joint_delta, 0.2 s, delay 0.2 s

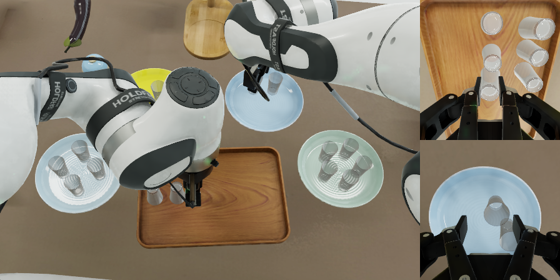R joints 38 27 -12 -97 6 125 -40, 585 -88 68, -1 1 -100, 91 -42 -1, 61. L joints -16 -3 -39 -138 0 137 -147, 312 39 63, 2 1 -100, 99 10 2, 27. Camera -16 3 850, 49 1 -87, 6 -100 2

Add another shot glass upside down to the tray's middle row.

R498531500530500500503499 L502533500509517514492473
